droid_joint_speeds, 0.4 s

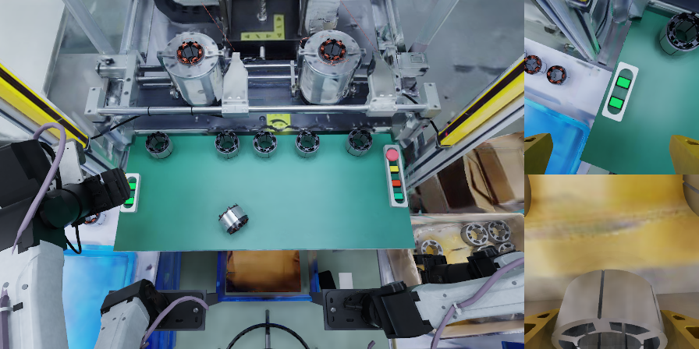R joints -74 131 38 -12 -3 14, 64 -400 60, -1 26 -97, -100 -4 -1, 60. L joints 24 55 48 -54 3 3, 219 321 375, 46 16 -87, 34 -94 1, 79. Camera 45 -3 944, 34 1 -94, -1 -100 -1

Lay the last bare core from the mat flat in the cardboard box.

[0.00, 0.15, 0.04, 0.11, 0.00, 0.00, 0.79, 0.00, 0.00, 0.00, 0.00, 0.00, 0.00, 0.15]
